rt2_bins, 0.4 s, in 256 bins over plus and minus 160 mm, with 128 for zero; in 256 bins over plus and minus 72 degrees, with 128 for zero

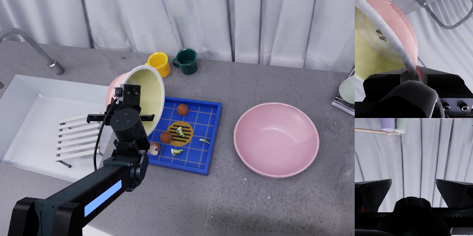R 248 -253 285, 100 -1 -5, 1 100 -1, 84. L 501 346 268, 79 58 -20, -33 68 66, 6. Camera 157 4 850, 44 24 -87, 11 -97 -21

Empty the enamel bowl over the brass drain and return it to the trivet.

0 128 128 128 128 128 128 0 107 181 78 52 131 166 255
